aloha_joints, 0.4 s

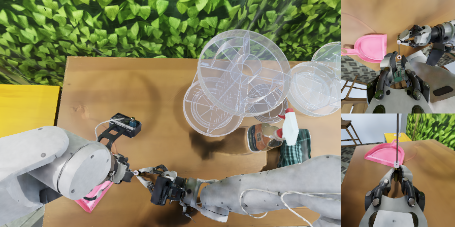R joints -154 73 111 -123 7 22 -56, 298 57 60, 31 94 -16, 95 -30 6, 14. L joints -46 -48 23 -117 -49 36 -65, 306 88 176, -5 -20 -98, -42 -89 20, 10. Camera 299 7 720, 29 -7 -96, -1 -100 7
[-0.807, -0.842, 0.404, -2.036, -0.862, 0.633, -1.130, 0.08, -2.686, 1.282, 1.937, -2.155, 0.114, 0.379, -0.974, 0.12]

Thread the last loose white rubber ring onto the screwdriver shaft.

[-0.717, -0.875, 0.432, -2.060, -0.848, 0.647, -1.017, 0.07, -2.686, 1.282, 1.937, -2.155, 0.114, 0.379, -0.974, 0.00]
